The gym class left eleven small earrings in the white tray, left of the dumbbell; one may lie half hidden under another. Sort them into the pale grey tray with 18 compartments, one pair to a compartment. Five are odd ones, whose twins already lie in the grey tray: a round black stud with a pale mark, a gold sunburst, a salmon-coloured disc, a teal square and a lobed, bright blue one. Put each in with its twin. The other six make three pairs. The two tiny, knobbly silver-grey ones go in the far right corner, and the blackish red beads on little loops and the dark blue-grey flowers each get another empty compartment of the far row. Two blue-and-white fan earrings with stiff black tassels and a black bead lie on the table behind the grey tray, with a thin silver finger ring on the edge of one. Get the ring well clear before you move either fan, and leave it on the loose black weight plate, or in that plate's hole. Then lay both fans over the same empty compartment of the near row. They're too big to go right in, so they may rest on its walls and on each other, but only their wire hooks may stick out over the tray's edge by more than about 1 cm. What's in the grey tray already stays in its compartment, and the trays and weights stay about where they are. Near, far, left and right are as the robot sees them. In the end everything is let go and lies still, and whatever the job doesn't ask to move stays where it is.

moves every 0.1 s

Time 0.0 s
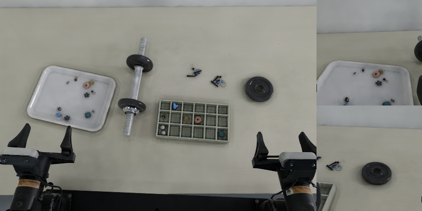C569 R578673301501530595600501499100 L429668307505523597600505494100

R496502509494497498500
R492505519489494496500
R486507534482490492488
R482506546479486489488
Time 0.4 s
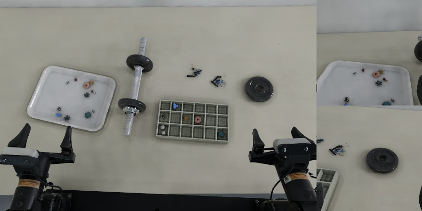C569 R576678306497548588600498505092 L429668307505523597600505494100

R480509553476484486469
R479513555474483486475
R479518554473483486463
R478523553471483487474
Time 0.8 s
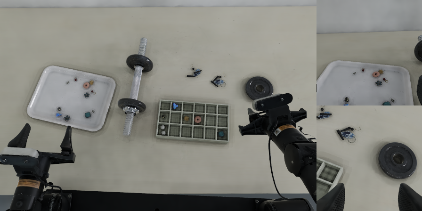C569 R570682324492574567596488525047 L429668307505523597600505494100

R478527550470483488475
R479530548469483487487
R480530546469482488493
R481532545468482488500
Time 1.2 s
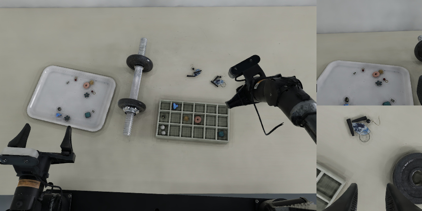C569 R564691339492592539590490543028 L429668307505523597600505494100

R483531539470483490500
R485530533472484491500
R490523523478487493500
R493517515483490495500
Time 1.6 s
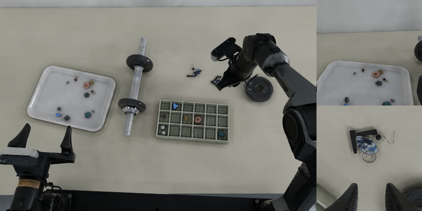C569 R559701353496600506580500560027 L429668307505523597600505494100

R496510507490494497500
R498505502495496498500
R499502499498498499500
hold
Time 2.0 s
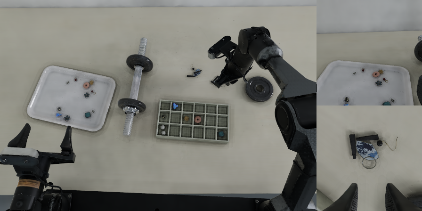C569 R558703354497600501578502562027 L429668307505523597600505494100

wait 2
R497511501498501498500
R495519502497503498500
R494521502496504498500
R496519502498503499500
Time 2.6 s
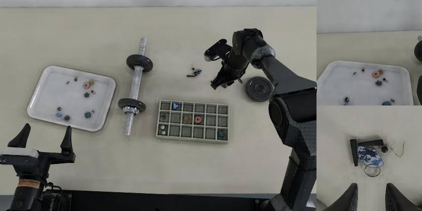C569 R557709354499600497579503561027 L429668307505523597600505494100

R499516502
R500514502
R500513501
R501513500
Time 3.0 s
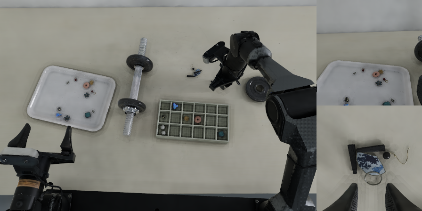C569 R556712355499600496579503561027 L429668307505523597600505494100

R501513499
R501512499
R501512499
R500510500
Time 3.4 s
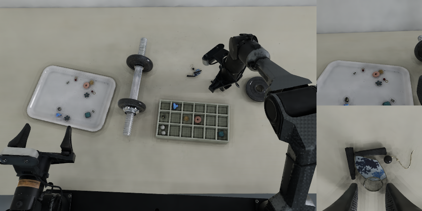C569 R556715354499600496579503561027 L429668307505523597600505494100

R500507499
R500505499
R501504499
R500504499
R500504499
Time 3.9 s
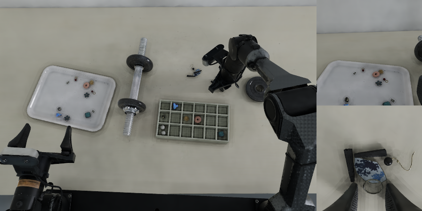C569 R556716355499600496579503561027 L429668307505523597600505494100

R500503499
R500503499
R501503499
R501503499
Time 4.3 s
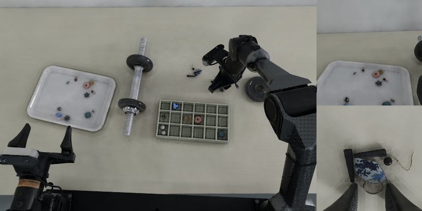C569 R556716355499600497580503560027 L429668307505523597600505494100

R500503499
R500502499
R501502499
R500502499
R500502500
R500502499
R500502499
R500502499
R500502500
R500502499
R500501499
R500501500499500500495
R500502499499500500495
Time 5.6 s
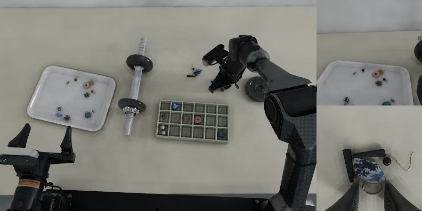C569 R557716355499600498579502561024 L429668307505523597600505494100

R500502499499500500492
R500501499499501500492
R499501498499501501492
R499501498499500501492
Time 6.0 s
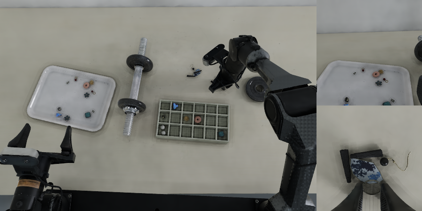C569 R557716355500600498579501561018 L429668307505523597600505494100

R499501497499500501495
R499501498499501500495
R500494498499500500506
R499486498
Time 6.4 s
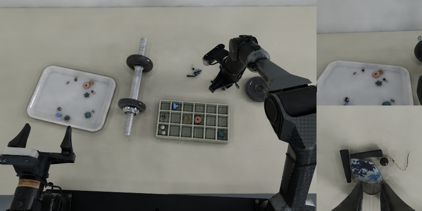C569 R557716355499600498580502560018 L429668307505523597600505494100

R499470499501500501500
R499455500503500501500
R500458504505500501500
R500466509506500501500
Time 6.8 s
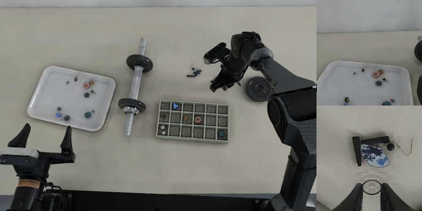C569 R557710353499600495580504560018 L429668307505523597600505494100

R500476509506500500500
R500480509505499500500
R500481509505499500500
R501481509505499500500
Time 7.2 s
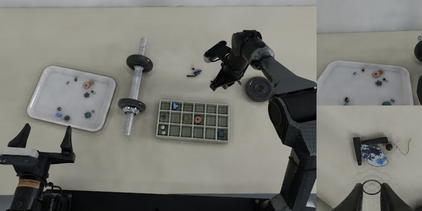C569 R556708353498600496580504560018 L429668307505523597600505494100

R501484508504500500500
R501489505
R501495502
hold
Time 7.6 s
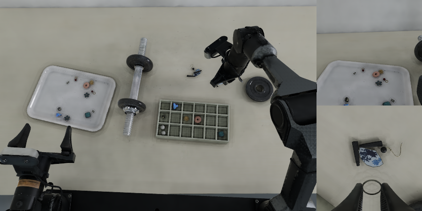C569 R556705355498600499580502560018 L429668307505523597600505494100

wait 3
R509501498
R519502496
R538505493
R553509490498499499500
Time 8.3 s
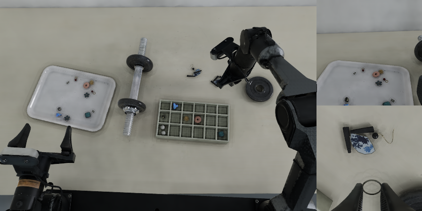C569 R563705353498600498580502560018 L429668307505523597600505494100

R556512490
R552513491
R537514493
R525514495500500500500
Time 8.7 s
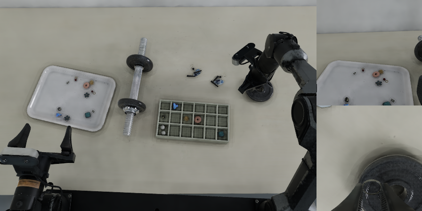C569 R578708350499600497580503560018 L429668307505523597600505494100

R512514497
R506514499
R503512498
R503511498
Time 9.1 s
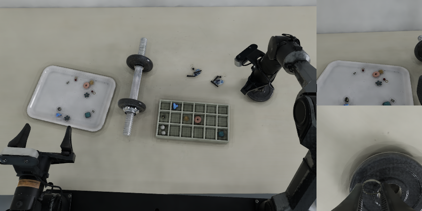C569 R579709350499600498580502560018 L429668307505523597600505494100

R503510497499500501514
R503509497499500501508
R503509497
R502509497
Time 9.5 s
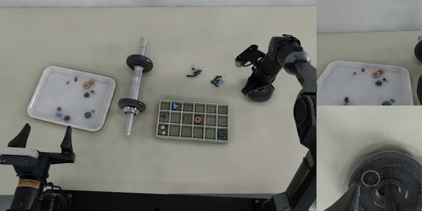C569 R580710350499600498579502561026 L429668307505523597600505494100

R501508497
R500505498
R500502499
hold
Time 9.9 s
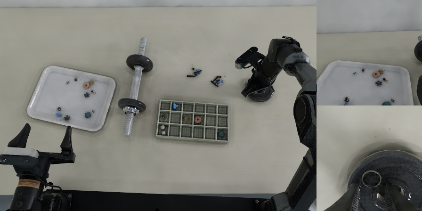C569 R580712349498600497579503561026 L429668307505523597600505494100

hold
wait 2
R500491500 L502503509493501501500
R500482500500501500500 L503506517486502503500
R510471497500511500500 L505509528479504505487
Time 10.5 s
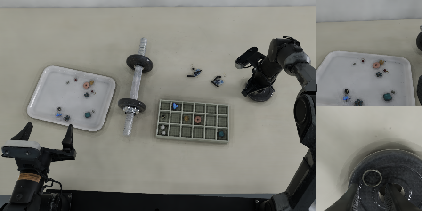C569 R581710349498600497580504560026 L429672310505535594600505493097

R519461495501521500500 L508511536475505506487
R528462493502531499500 L509516539471506506471
R532467491503535499500 L509519539470506507477
R533473490503536500500 L508523538469507507465
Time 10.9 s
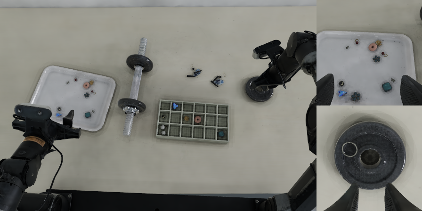C569 R589700347498600500595502532026 L432677323506564577598509485060

R533478488502537500500 L508527535467507507476
R533482486501537500500 L508529533466507506477
R533484485500537500500 L508530531466507505487
R534486484501535500500 L508531529465507505494
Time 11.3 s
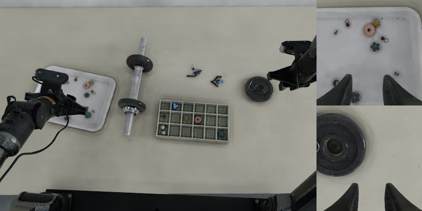C569 R600696343499600502600502492026 L434688336505588546596508475031

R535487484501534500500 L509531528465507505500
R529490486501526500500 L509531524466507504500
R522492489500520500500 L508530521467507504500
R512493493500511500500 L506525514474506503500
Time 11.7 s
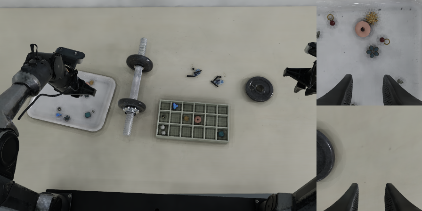C569 R609694340499600504594502465026 L436697345502599515595503468030

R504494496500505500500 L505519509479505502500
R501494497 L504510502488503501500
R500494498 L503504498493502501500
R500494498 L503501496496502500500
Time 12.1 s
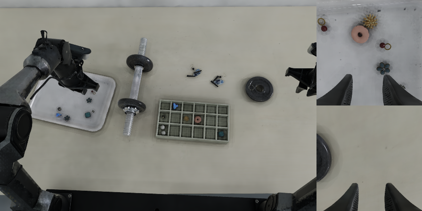C569 R610694339499600504592502462026 L437702348501600500594499465030

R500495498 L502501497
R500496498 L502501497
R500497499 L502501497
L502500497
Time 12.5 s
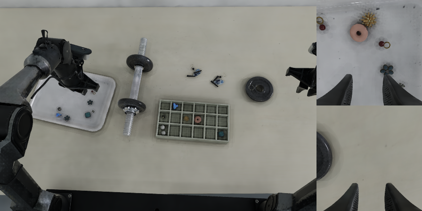C569 R610693339499600504592502461026 L437703347500600498593499464030

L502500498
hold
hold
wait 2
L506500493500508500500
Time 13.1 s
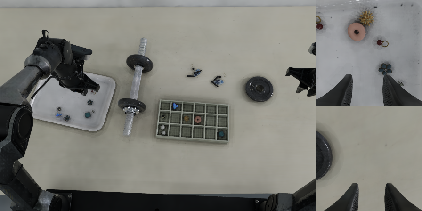C569 R610693339499600504592502461026 L437703347501600498593499463030

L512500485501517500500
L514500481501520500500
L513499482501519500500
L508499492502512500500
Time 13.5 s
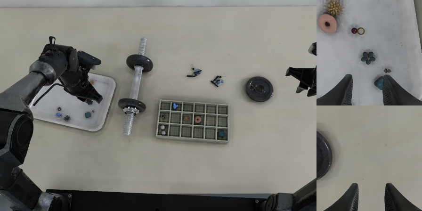C569 R610693339499600504592502461026 L442703341500600495585498447030

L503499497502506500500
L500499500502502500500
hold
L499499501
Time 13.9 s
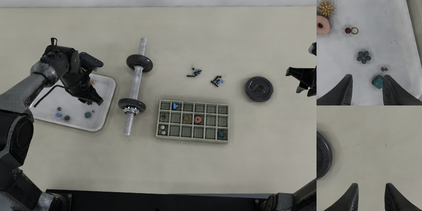C569 R610693339499600504592502461026 L443703340500600495582497442030

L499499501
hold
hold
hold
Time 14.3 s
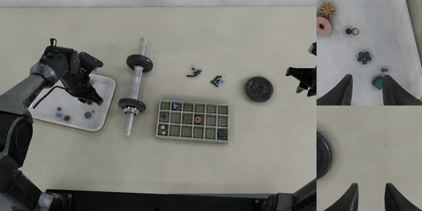C569 R610693339499600504592502461026 L443703340500600497582498442030

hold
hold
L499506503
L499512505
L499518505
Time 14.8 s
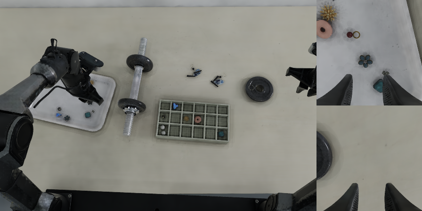C569 R610693339499600504592502461026 L443704341500600498581498442030

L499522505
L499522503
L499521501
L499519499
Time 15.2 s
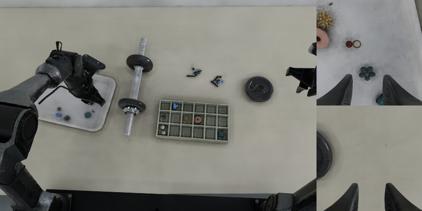C569 R610693339499600504592502461026 L443710342501600498581498442030

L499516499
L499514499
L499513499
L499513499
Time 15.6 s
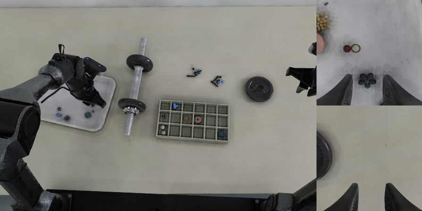C569 R610693339499600504592502461026 L443713342501600498581499442030

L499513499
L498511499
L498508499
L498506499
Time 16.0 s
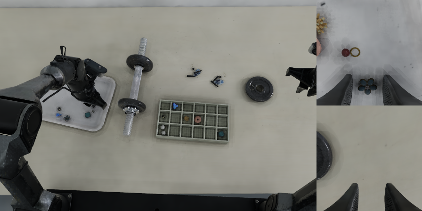C569 R610693339499600504592502461026 L443715342501600498581499442030

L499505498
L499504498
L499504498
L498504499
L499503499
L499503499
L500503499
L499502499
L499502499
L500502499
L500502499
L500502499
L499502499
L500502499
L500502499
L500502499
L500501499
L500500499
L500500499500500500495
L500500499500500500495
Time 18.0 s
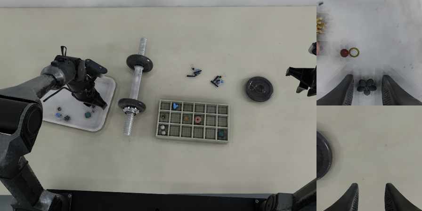C569 R610693339499600504592502461026 L443716342500600498581498442028

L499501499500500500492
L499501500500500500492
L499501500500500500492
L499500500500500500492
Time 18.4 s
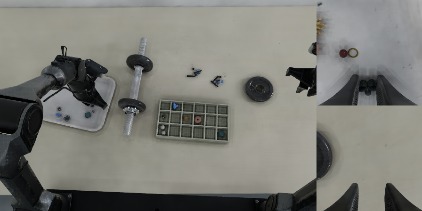C569 R610693339499600504592502461026 L444716342501600498581498442017

L499500499500500500493
L498501499500499500493
L499501500500499500495
L499501500500499500495
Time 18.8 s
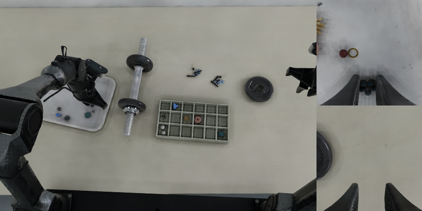C569 R610693339499600504592502461026 L444716342501600498581498442017

L499493499500500500506
L499485499
L499470499
L500454500
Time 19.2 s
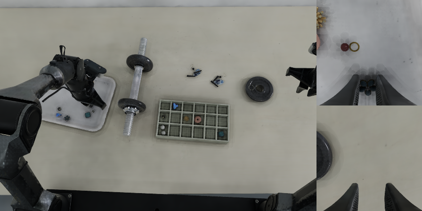C569 R610693339499600504592502461026 L443715341500600496582498442017

L502458503
L502470504
L502483503
L502487503
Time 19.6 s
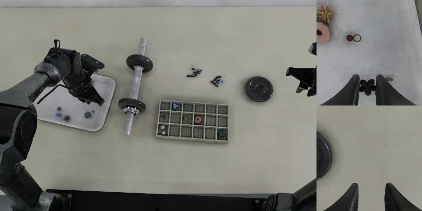C569 R610693339499600504592502461026 L443708341500600496582497442017

L503487504503500499500
L503487504503500499500
L502489503
L502493502
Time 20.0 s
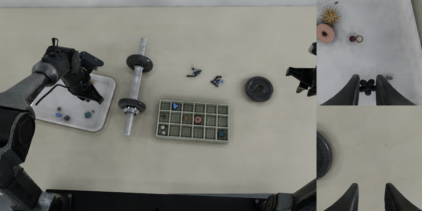C569 R610693339499600504592502461026 L443705342500600498582498442017

L501497500
hold
hold
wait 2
L504492499500501500500
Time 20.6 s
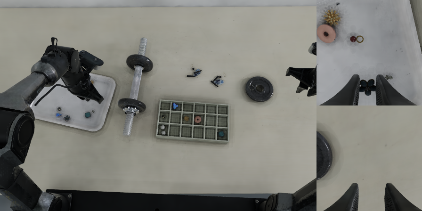C569 R610693339499600504592502461026 L443704342501600498582499442017

L508483499
L523469499501504500500
L536459499502506500500
L553460498505508498500
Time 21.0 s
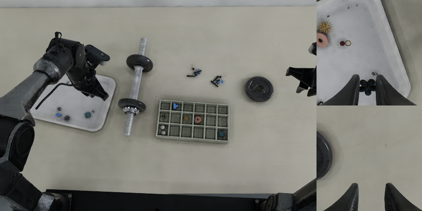C569 R610693339499600504592502461026 L451694342501600500578499437017

L563464497507509497500
L571476496507508496500
L575484496506508496500
L577497496504507497500
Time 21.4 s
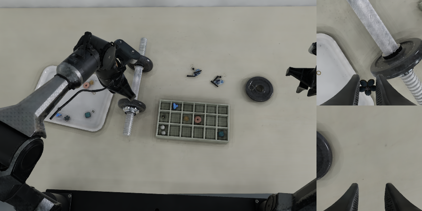C569 R610693339499600504592502461026 L471685341505600507571502430017

L577508497502506498500
L571520496499504499500
L565527497498503500500
L550531498498502501500
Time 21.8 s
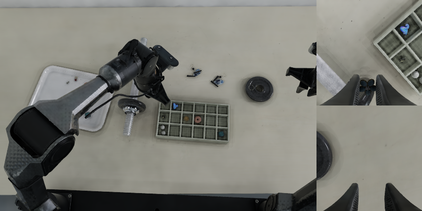C569 R610693339499600504592502461026 L498691339508599507565500424017

L539533498498501502500
L525528499
L517523501
L510513502
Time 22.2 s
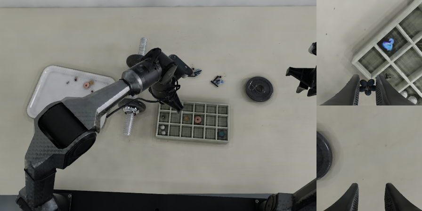C569 R610693339499600504592502461026 L505699337505600504564500423017

L507507504
L505503504
L505502503
L505502503
L504503503
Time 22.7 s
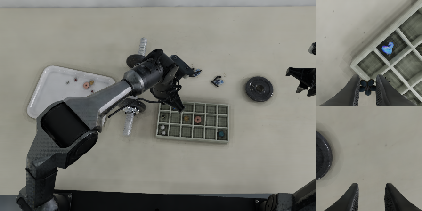C569 R610693339499600504592502461026 L506700338506600505564500423017

L503502502
L502502501
hold
hold
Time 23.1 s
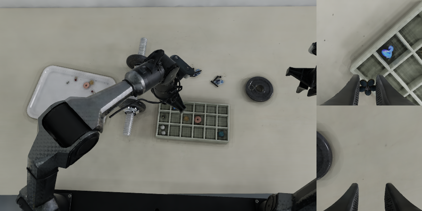C569 R610693339499600504592502461026 L507701338506600505565500424017

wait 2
L503508500498501501500
L506516500497501502500
L505520499496501503500
L503520498496500503500
